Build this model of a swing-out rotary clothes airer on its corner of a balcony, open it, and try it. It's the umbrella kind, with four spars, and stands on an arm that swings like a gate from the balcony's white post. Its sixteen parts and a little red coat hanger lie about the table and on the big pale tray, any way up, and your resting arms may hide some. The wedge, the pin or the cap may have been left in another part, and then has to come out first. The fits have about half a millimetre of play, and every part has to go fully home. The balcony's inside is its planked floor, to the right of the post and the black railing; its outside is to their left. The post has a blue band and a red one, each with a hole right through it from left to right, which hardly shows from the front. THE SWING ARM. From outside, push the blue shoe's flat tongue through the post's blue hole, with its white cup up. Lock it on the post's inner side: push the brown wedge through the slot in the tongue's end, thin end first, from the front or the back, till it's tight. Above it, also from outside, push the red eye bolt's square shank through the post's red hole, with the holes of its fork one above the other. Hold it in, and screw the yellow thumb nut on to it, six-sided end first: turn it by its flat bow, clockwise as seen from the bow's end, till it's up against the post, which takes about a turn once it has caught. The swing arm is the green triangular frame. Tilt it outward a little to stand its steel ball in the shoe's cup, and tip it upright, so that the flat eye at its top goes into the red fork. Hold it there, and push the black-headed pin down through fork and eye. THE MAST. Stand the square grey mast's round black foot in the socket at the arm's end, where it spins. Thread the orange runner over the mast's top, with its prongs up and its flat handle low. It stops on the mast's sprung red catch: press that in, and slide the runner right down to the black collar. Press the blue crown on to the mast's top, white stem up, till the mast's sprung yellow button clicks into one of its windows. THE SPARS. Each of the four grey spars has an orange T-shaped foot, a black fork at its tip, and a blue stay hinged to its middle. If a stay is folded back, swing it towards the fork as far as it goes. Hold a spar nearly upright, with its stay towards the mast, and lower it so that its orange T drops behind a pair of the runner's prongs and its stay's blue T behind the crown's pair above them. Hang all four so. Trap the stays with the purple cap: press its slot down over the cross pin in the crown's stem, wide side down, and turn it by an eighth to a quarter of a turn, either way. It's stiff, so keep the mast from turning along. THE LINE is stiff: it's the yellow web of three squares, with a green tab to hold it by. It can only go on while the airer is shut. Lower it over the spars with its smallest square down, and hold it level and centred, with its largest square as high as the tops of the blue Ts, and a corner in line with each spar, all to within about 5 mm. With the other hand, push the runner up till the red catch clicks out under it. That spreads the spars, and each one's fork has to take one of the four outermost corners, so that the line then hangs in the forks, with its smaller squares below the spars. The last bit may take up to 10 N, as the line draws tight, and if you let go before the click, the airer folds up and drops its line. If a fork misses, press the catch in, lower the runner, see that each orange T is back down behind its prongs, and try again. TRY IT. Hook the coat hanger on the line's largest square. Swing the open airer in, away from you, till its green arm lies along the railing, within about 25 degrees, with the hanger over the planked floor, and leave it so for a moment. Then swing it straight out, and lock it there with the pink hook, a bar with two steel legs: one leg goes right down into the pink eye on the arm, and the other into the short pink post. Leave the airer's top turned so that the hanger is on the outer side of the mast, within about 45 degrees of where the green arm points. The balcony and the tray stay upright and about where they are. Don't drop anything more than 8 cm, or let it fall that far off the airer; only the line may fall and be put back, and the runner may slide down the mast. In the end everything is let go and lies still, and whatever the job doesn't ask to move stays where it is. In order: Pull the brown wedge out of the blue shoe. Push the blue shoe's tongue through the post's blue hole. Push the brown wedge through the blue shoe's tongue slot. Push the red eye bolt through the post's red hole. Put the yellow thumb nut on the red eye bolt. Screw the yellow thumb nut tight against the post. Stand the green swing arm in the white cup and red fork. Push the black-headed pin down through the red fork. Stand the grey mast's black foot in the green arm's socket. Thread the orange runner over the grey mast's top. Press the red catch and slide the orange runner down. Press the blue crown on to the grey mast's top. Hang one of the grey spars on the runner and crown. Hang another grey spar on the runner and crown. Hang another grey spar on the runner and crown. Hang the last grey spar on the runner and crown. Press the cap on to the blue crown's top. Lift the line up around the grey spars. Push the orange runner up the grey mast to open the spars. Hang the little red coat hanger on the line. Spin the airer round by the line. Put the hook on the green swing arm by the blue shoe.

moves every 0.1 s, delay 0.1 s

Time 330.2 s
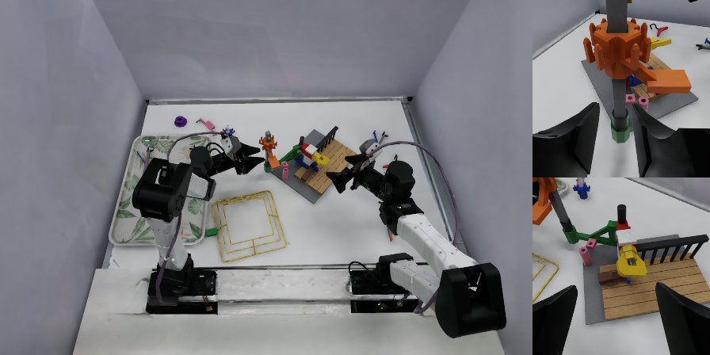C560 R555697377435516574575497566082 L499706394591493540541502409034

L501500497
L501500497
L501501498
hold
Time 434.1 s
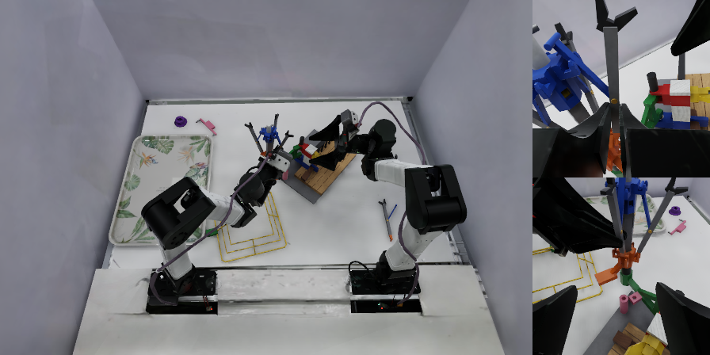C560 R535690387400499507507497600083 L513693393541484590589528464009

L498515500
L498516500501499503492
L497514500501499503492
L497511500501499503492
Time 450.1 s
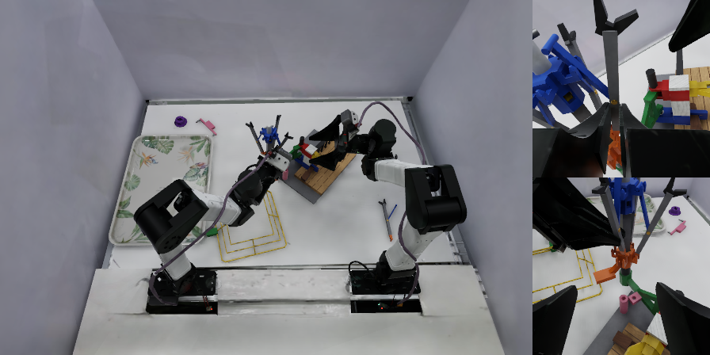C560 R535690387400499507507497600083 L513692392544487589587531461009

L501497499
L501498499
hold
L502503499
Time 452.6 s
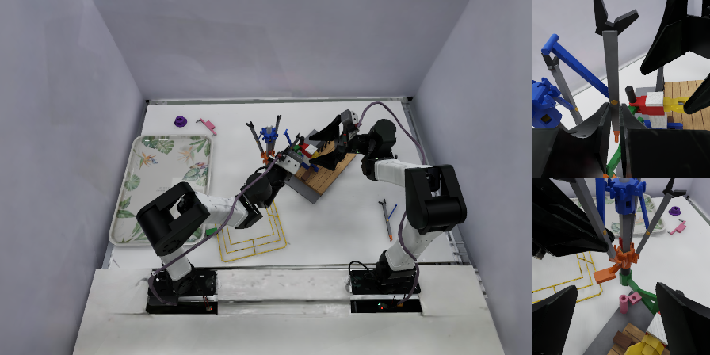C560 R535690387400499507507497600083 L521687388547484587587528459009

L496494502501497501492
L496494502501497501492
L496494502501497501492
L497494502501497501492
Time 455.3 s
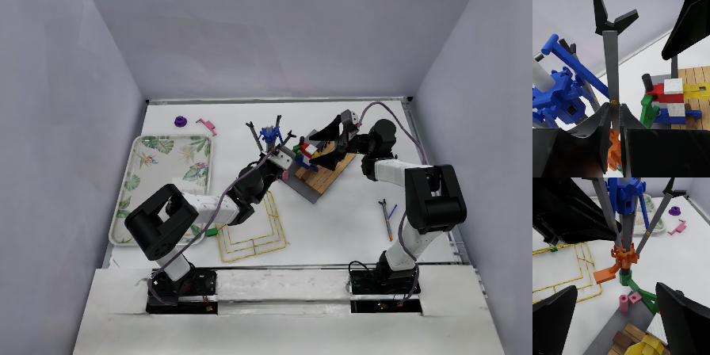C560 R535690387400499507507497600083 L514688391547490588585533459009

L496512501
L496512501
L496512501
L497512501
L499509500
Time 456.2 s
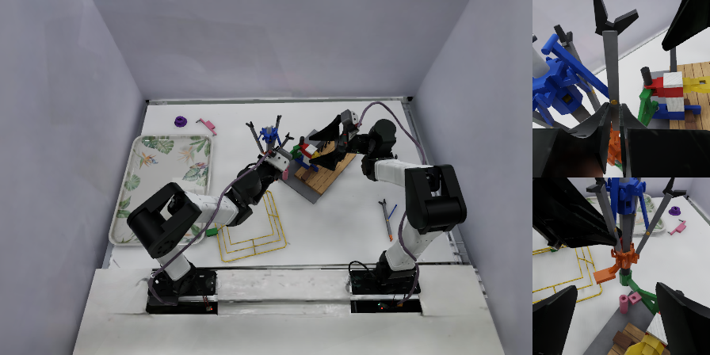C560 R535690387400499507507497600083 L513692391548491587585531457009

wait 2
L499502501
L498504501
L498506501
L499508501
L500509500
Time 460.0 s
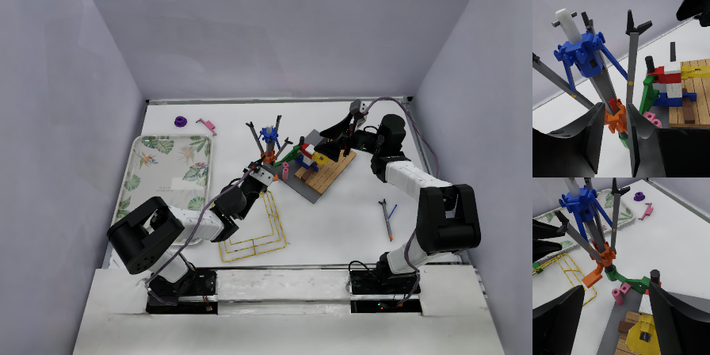C560 R541686392407506537537516592066 L503691381547486587586530458028

R518517499486515495494 L466511520490510509513
R519518497486515494495 L470511511488514508513
R518519496486514494500 L474510505487516506510
R520521494485515494495 L473509499486517503514
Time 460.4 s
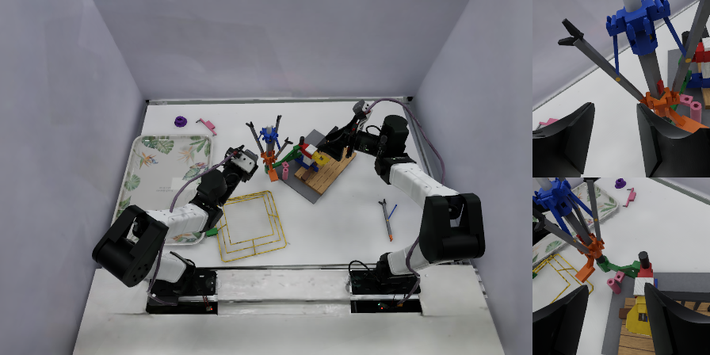C560 R545688393414514548550524583059 L488693390548496587583534456045

R521523492485515493495 L473508494484517501513
R521523490485514493500 L473506489484517499509
R524525486484515492494 L473502482484517496513
R527528483482516490494 L474500475484517494513
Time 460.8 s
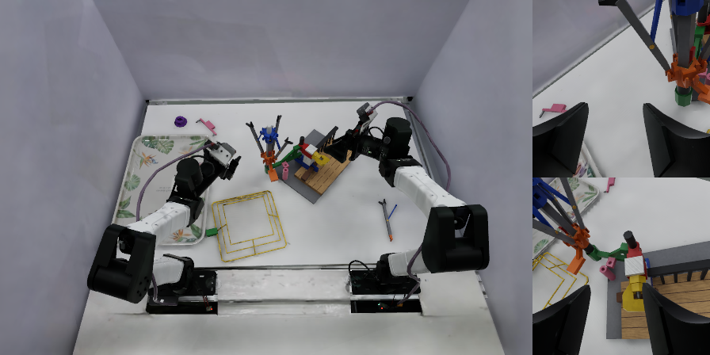C560 R551692392422525557562530572054 L474695391555507584579530446059

R522525484485513492500 L487501477486515494510
R524527481485513491494 L491498474487514493513
R526529477483514490495 L490497473487514492512
R531533470481516488491 L485497471486512491509
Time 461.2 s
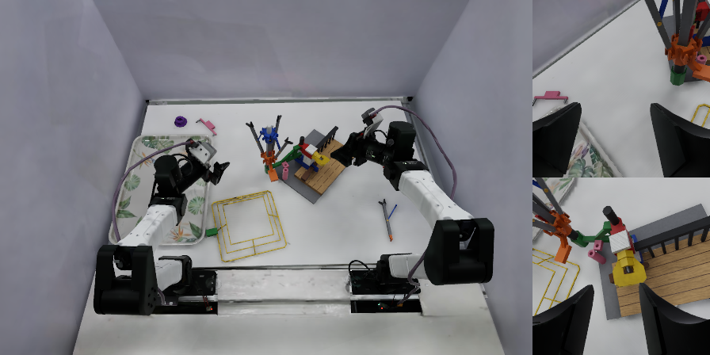C560 R557696388432538563574533559046 L466696386562512578575521437077

R533532465480516486494 L483495472487511490500
R534534461479515485491 L493496474488511491500
R535535459478514485495 L498499476488511491500
R528531466482511488500 L501498482490509493500
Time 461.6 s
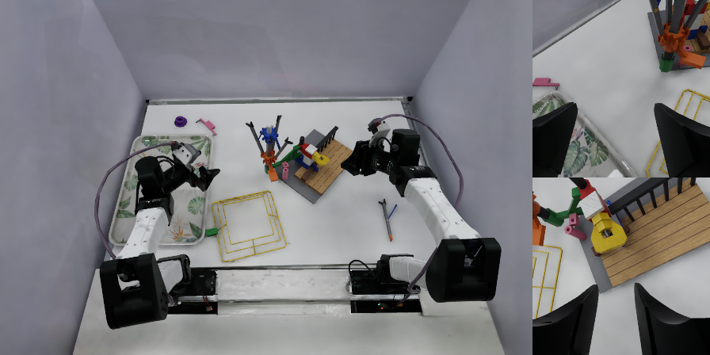C560 R566702380448554566585531542036 L459696381566515574573510433082

R528534467481510488500 L504496486493507495500
R528536467480509487500 L505495490495506496500
R525532472482508489500 L505494492497505497500
R527534472481508488500 L504494494498504497500
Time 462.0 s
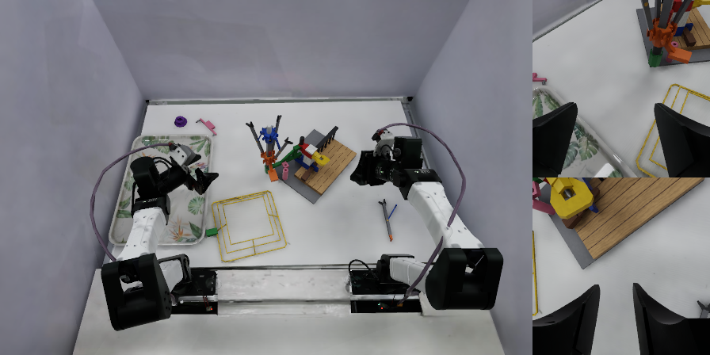C560 R574708373462569561592526528035 L458697378569516570571504429082

R530535473481508487500 L503494495498503498500
R526532477483507489500 L502494496498502498500
R529534474481507488500 L501496497
R531534471479506487500 L501499498
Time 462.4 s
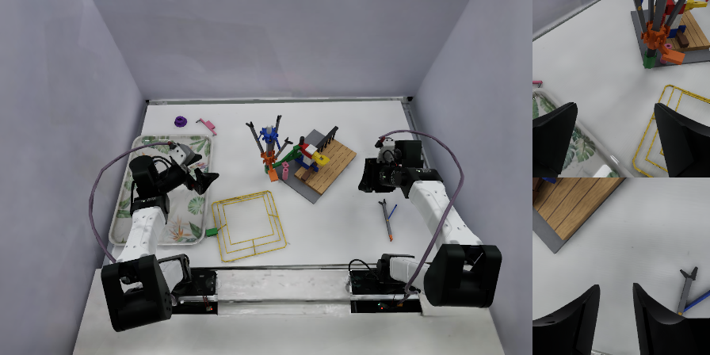C560 R581715368475581553597519517035 L459695377571515568569503428082

R525528474482505489500 L500502499
R527528471481505488500
R529525468480504487500
R524521472483503490500
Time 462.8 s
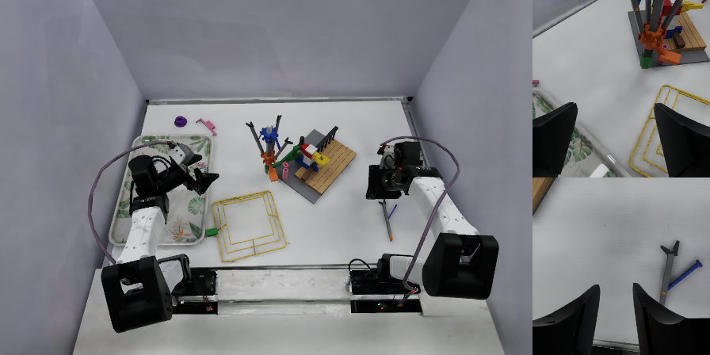C560 R589721362487590542599510509035 L459695376572516568568501427082

R525520469481503490500
R522516469482502490500
R522515469482502491500
R516512475486501493500
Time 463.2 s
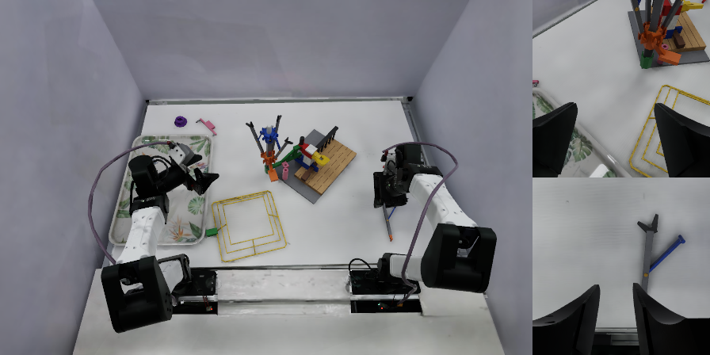C560 R596725356497595530600502504035 L459695376572516568568501427082

R514509477487501494500
R511507478488500495500
R511507478488501495500
R510507479488501496500
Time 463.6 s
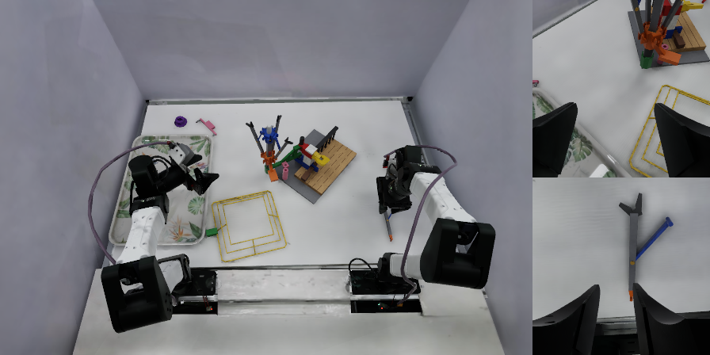C560 R599727352503598522600496503035 L459695376572516568568501427082

R509506480489500496500
R509506481489500496500
R508505482490500496500
R508505482490500497500
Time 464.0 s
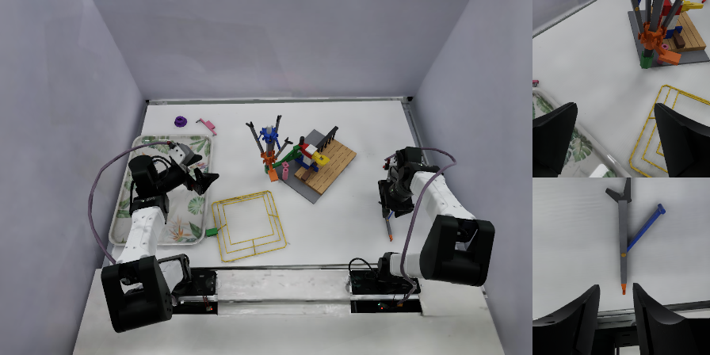C560 R602728349507598516600493502035 L459695376572516568568501427082

R506505484491500498500
R504504486492500499500
R502504488493500499500
R501503489494500499500
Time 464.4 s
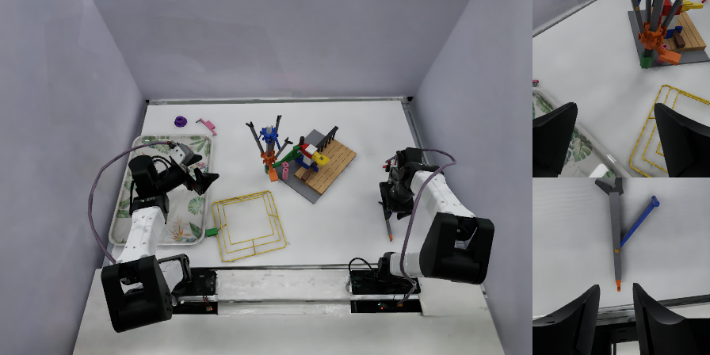C560 R603728348509599513600491502035 L459695376572516568569501427082

R501503490494500499500
R501503490494500500500
R500502491495500500500
R500501493497500500500
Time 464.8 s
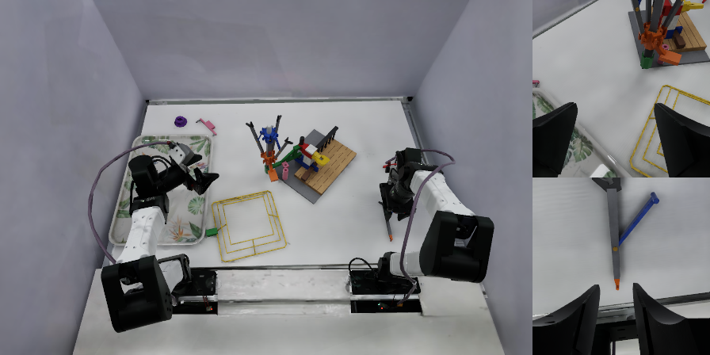C560 R604729346509599510600490502035 L459695376572516568569501427082

R500500496
hold
hold
hold
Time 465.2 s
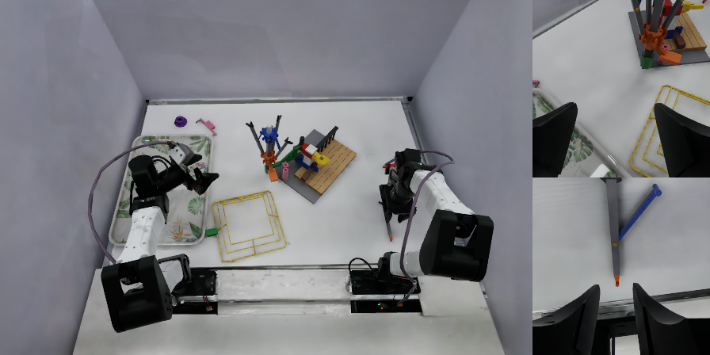C560 R604729345510599508599490502035 L459695376572516568569501427082

hold
R501510501
R502518501502500499500
R502519501
R504520506503500499500
R505518511504500499500
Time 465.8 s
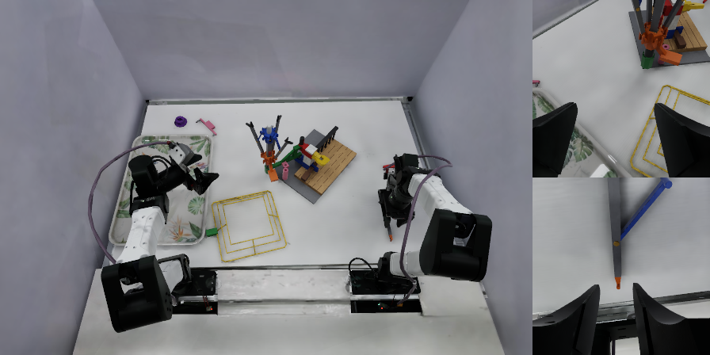C560 R604733343510599506599490503035 L459695376572516568569501427082

R505518512504500499500
R503516510504500499500
R503513510504500499500
R503512510504500499500
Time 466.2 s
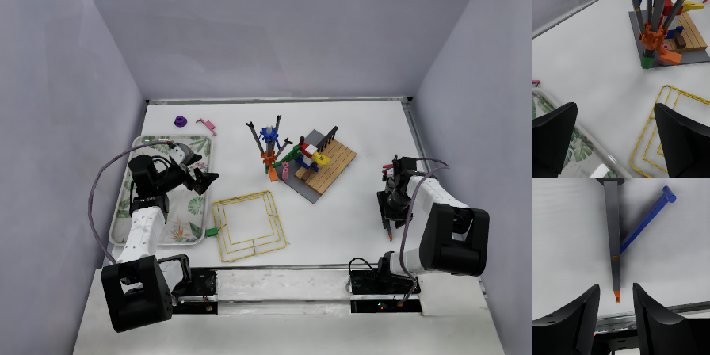C560 R604737343510599507599490503035 L459695376572516568569501427082

R503512509
R503513508
R502512508
R502509508
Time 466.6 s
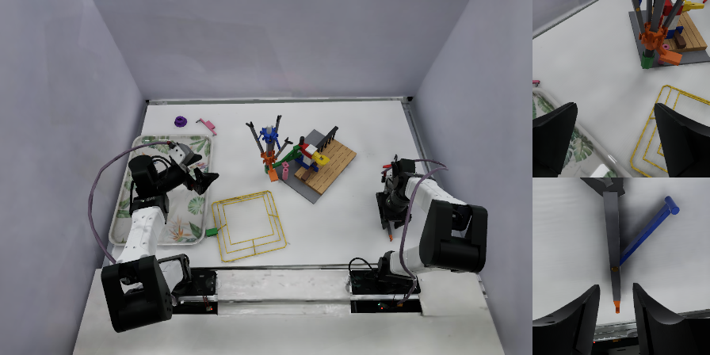C560 R605740344510599508599489503035 L459695376572516568569501427082

R502506507
R501504507
R501503505
R501503505
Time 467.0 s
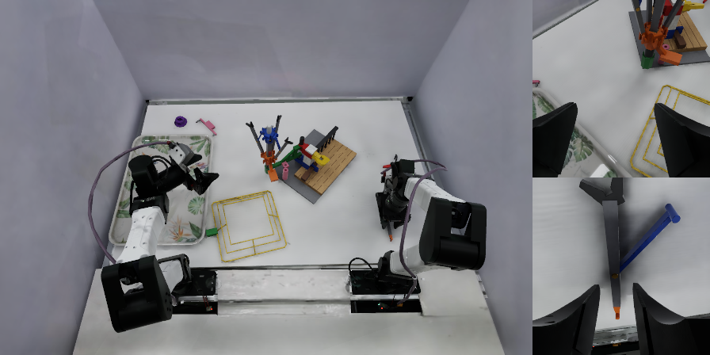C560 R605741345510599509599489503035 L459695376572516568569501427082

R501503504
R501503504
R501502502
hold
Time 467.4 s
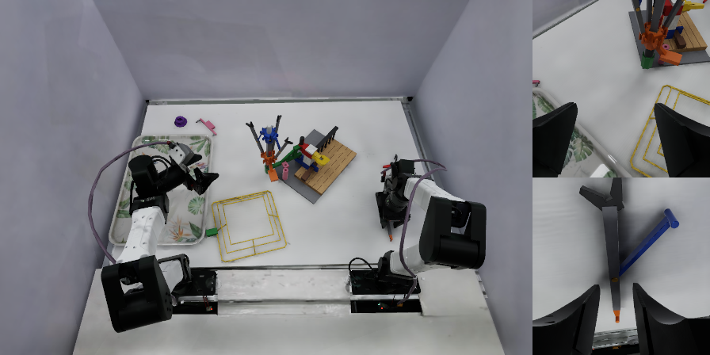C560 R605742346511599510599489502035 L459695376572516568569501427082

hold
hold
hold
R500500500499500500465
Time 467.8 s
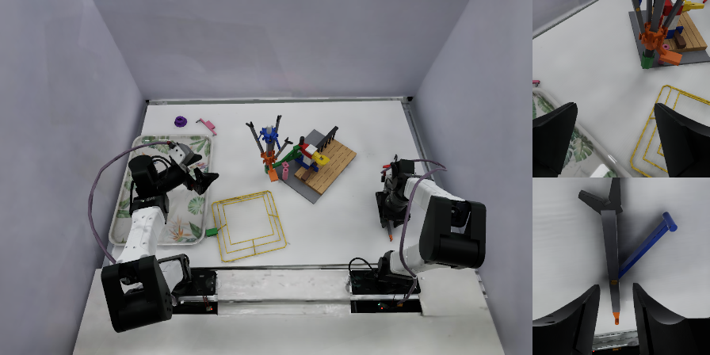C560 R605742346511599510599489502035 L459695376572516568569501427082

R500500500499500500465
R500500500499500500478
R499500500500500501492
R499500500500500501492
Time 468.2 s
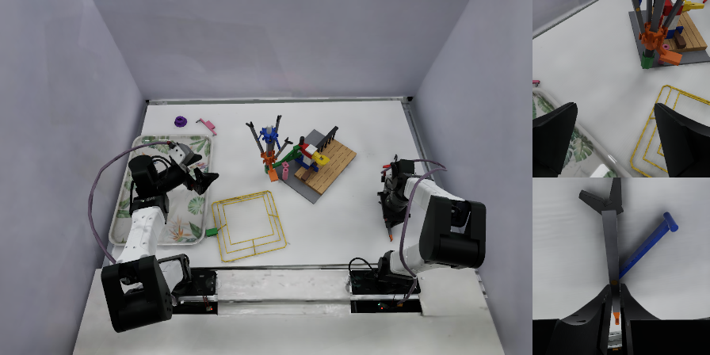C560 R605742346511599510599489502009 L459695376572516568569501427082

R499500500500500501492
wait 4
R500483503501500500492
R501466505503500499492
R496455519507497500492
R491448534511493500492
R485455542513491501492
R479465541512489501492
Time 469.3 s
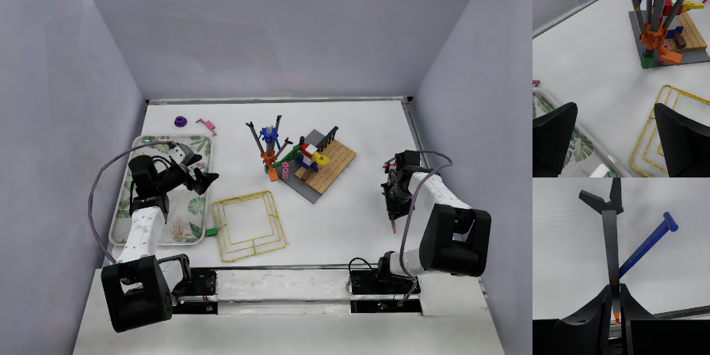C560 R605732352512598516599488503009 L459695376572516568569501427082

R478473537511489502492
R477474538512489502492
R476472541513489503492
R474471543514489503492
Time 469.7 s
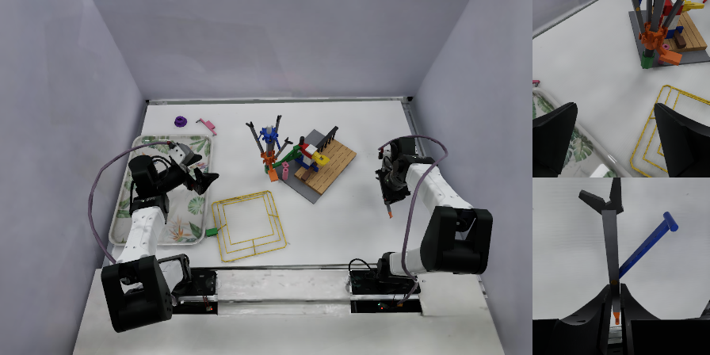C560 R601725361509596526599487512009 L459695376572516568569501427082

R468466549517488504492
R463461554520487504492
R457455557522485505492
R453451558523485506492
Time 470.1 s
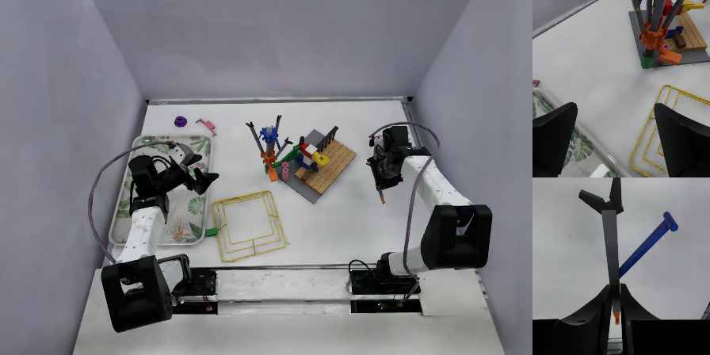C560 R593719372503593537597488521009 L459695376572516568569501427082

R450449555523485507492
R448448552523485507492
R446446547523485508492
R444444544523484508492
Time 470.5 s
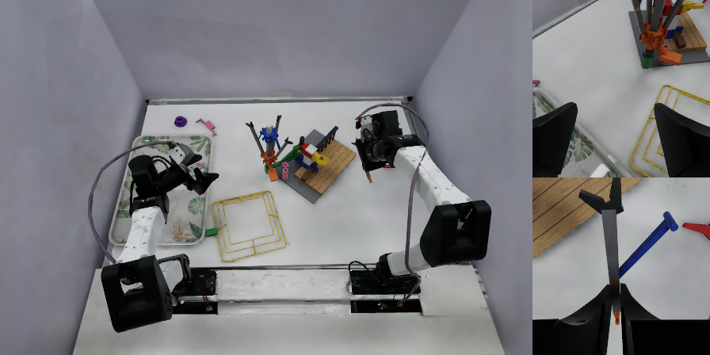C560 R580708385493585552594487533009 L459695376572516568569501427082

R442441540523484509492
R440439537523484510492
R455451528518488508492
R453452518518488509492
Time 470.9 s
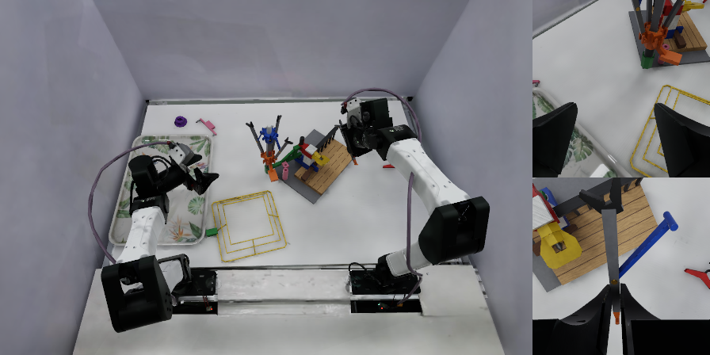C560 R566697394480576562589487544009 L459695376572516568569501427082

R450452510519487509492
R445452499521485510492
R445448491523484511492
R452447484524486512492
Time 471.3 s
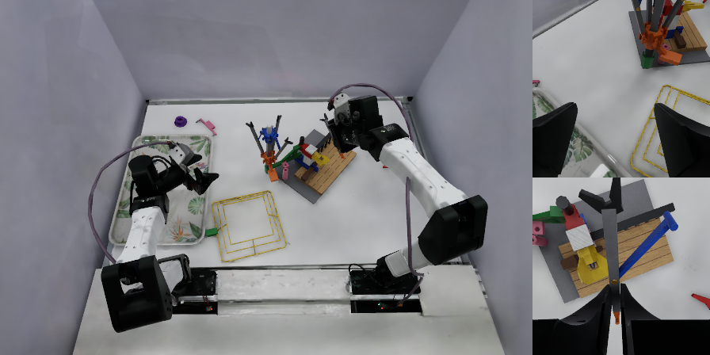C560 R554691395470569566584486553009 L459695376572516568569501427082

R461458474523488512492
R465469469521488511492
R470478468519490510492
R474482468518491510492
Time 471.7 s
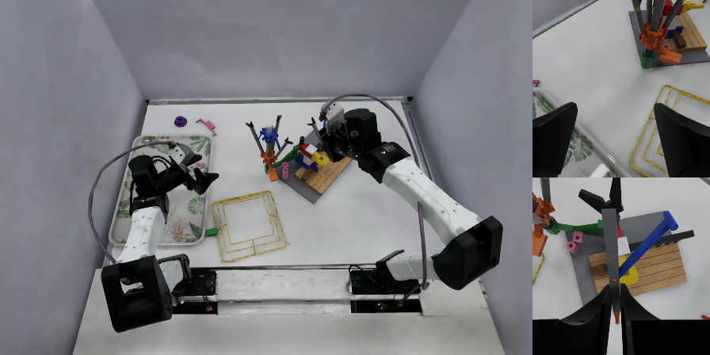C560 R544686385457557570577484561009 L459695376572516568569501427082

R477484469518492511492
R481487469518493511492
R482489469518492512492
R481491470518492514492
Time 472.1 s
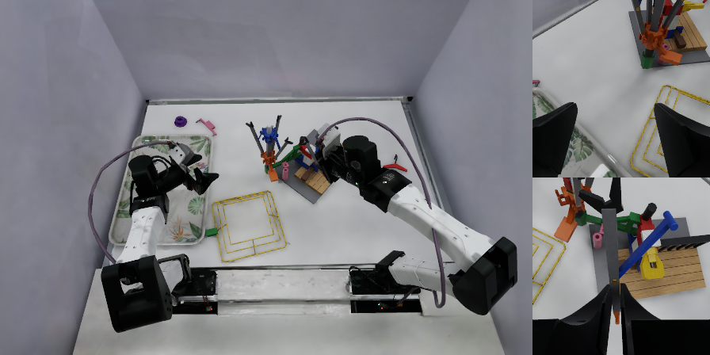C560 R539691372447549570571481567009 L459695376572516568569501427082

R482491473517492514492
R471487479518489516492
R460482486519487519492
R451472500520486519492
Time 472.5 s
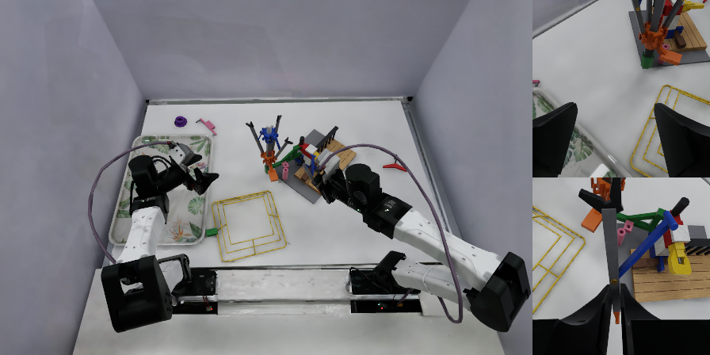C560 R535697362438539568566479573009 L459695376572516568569501427082

R447464510519487519492
R448455517518488519492
R448451519519487519492
R447443519521486520492
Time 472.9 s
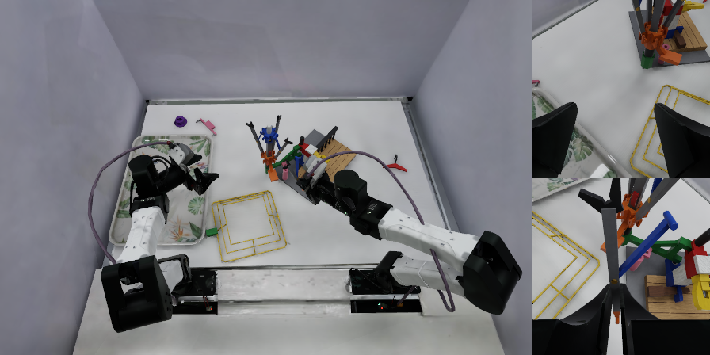C560 R524700365429530564560478577009 L459695376572516568569501427082

R457439515520488520492
R457436516520488520492
R456440516521487520492
R450445520522486520492
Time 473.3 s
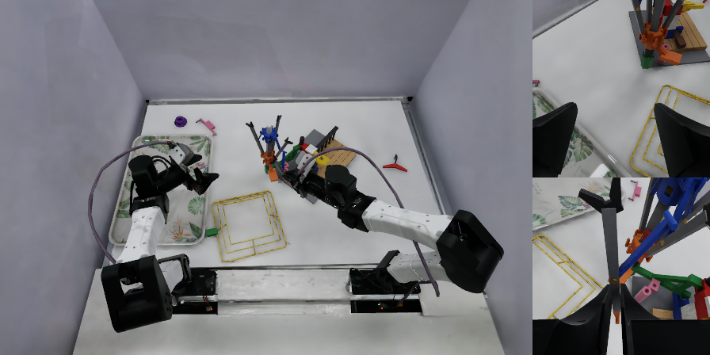C560 R513696370421518559554476580009 L459695376572516568569501427082

R453452518521486518492
R460457518522487518492
R468455517522488518492
R472455517522489518492
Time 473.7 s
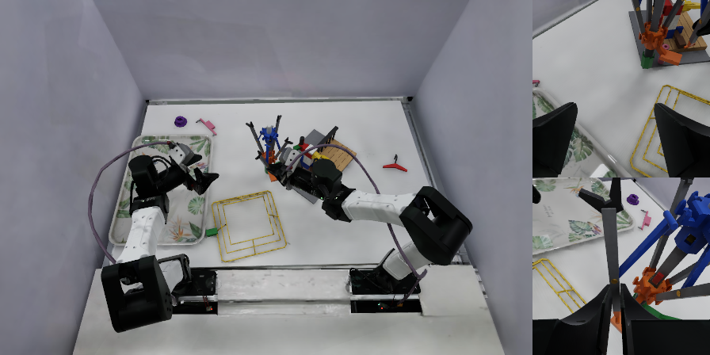C560 R501697376414507551547473584009 L459695376572516568569501427082

R480456510519491515492
R487458507516493513492
R494460506514495512492
R497464507511496510492
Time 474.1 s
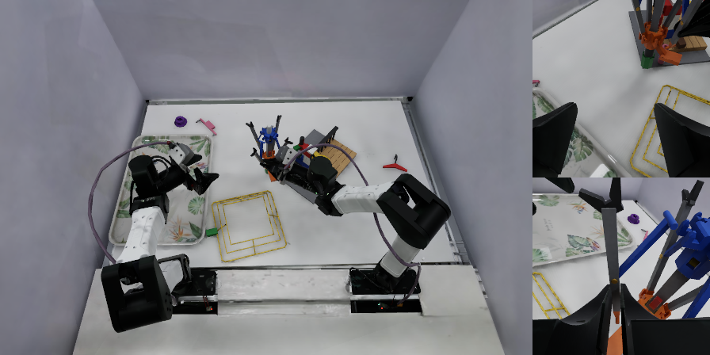C560 R497697380411498546544468584009 L459695376572516568569501427082

R497471508509497509492
R497473506508497508492
R496473505508497508492
R496474506508497507492
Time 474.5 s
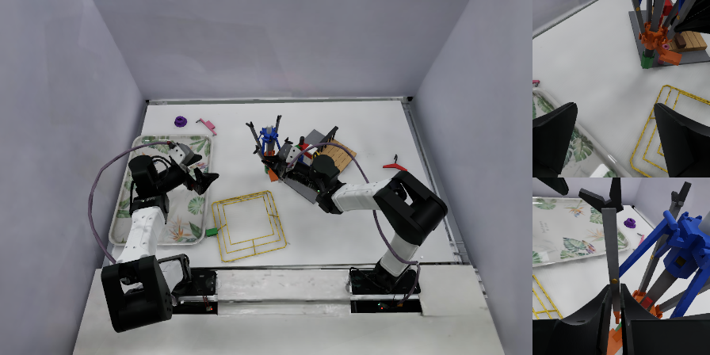C560 R499697382411496545544467584009 L459695376572516568569501427082

R496473506508497507492
R495472504508497507492
R495471503508498507492
R495470502507498508492
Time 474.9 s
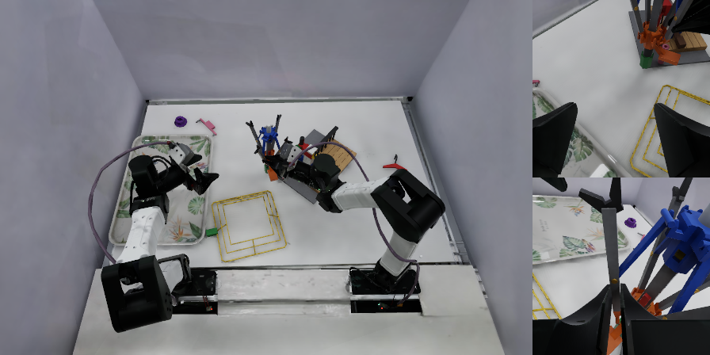C560 R499698383410496544543467584009 L459695376572516568569501427082

R495470502507499508492
R495470502507499507492
R495473502507499507492
R496481501505499505492
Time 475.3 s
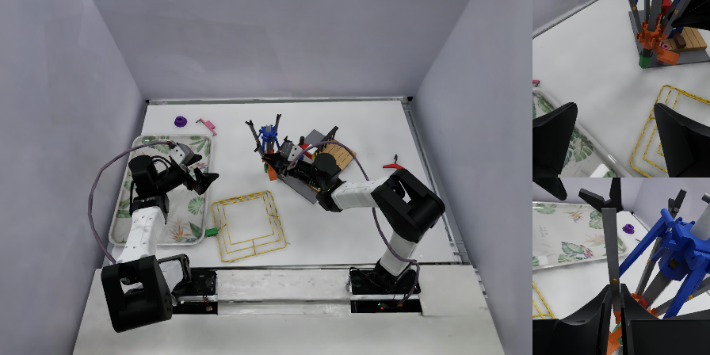C560 R498694384410492543543466583009 L459695376572516568569501427082

R498489499502499503492
R499498498
R499502499
R500502499
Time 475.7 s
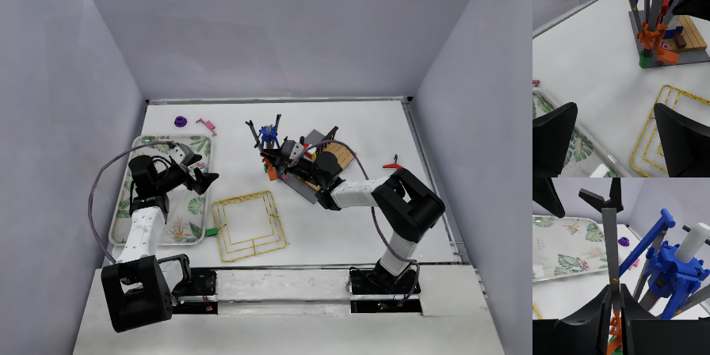C560 R498690384410486542544464582009 L459695376572516568569501427082

R500502500
R500502500
R500502500
R500502500
R500502500
R500502500
R500502500
hold
